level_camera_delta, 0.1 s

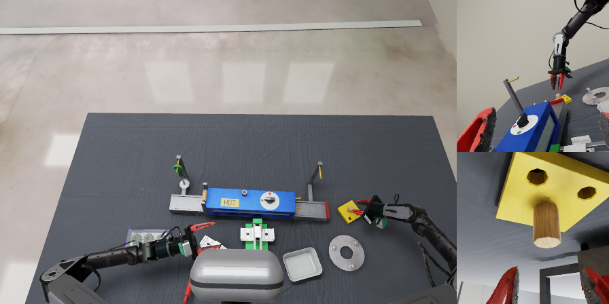R 485 1183 387, -44 82 37, -63 1 -77, 42. L -76 1018 237, 96 -19 20, 26 45 -85, 67. Camera 1261, -2 88 48, 100 2 0

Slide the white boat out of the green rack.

R500500500500500500501 L527526516490502515501
